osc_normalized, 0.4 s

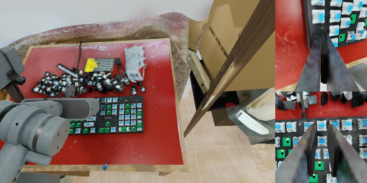R 517 157 42, 12 47 -88, 93 -36 -7, 14. L 309 259 31, -15 -40 -90, -32 -84 43, 0. Camera 640 -128 505, 11 48 -87, 93 -36 -8

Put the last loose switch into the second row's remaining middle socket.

[0.008, -0.346, 0.120, 0.000, -0.027, 0.206, 0.54, 0.000, 0.000, 0.000, 0.000, 0.000, 0.000, 1.00]
